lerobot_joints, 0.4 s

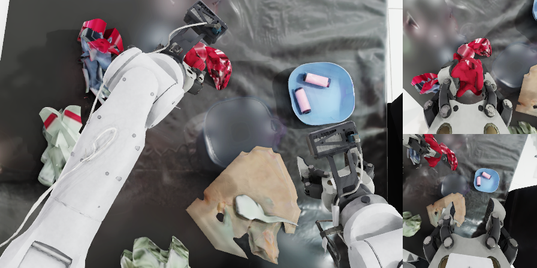R joints -86 -53 79 -128 -57 10 61, 430 -196 169, 70 27 -66, 36 -93 0, 73. L joints 40 -95 -65 -57 84 -16 -63, 598 34 89, 47 -22 -86, -62 -77 -14, 45. Camera 224 -12 1129, 23 1 -97, 6 -100 0
{"right_j1.pos": -86.2, "right_j2.pos": -52.7, "right_j3.pos": 79.1, "right_j4.pos": -127.7, "right_j5.pos": -57.0, "right_j6.pos": 9.8, "right_j7.pos": 61.0, "right_grip.pos": 60, "left_j1.pos": 40.2, "left_j2.pos": -95.3, "left_j3.pos": -65.0, "left_j4.pos": -57.4, "left_j5.pos": 83.5, "left_j6.pos": -16.0, "left_j7.pos": -63.4, "left_grip.pos": 38}

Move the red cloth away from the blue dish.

{"right_j1.pos": -86.2, "right_j2.pos": -52.7, "right_j3.pos": 79.1, "right_j4.pos": -127.7, "right_j5.pos": -57.0, "right_j6.pos": 9.8, "right_j7.pos": 61.0, "right_grip.pos": 60, "left_j1.pos": 40.7, "left_j2.pos": -94.5, "left_j3.pos": -66.8, "left_j4.pos": -65.6, "left_j5.pos": 81.5, "left_j6.pos": -16.4, "left_j7.pos": -69.3, "left_grip.pos": 0}
